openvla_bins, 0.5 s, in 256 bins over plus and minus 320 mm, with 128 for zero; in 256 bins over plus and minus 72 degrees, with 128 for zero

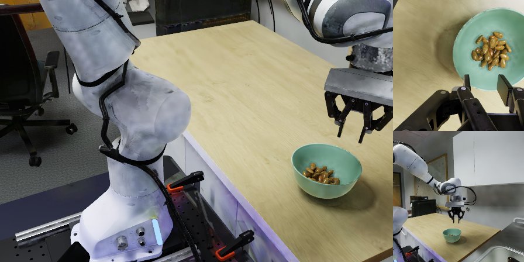R 319 6 881, -1 79 61, -88 -30 37, 39. Camera 642, 0 -83 -55

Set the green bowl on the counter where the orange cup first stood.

134 134 118 128 129 130 116
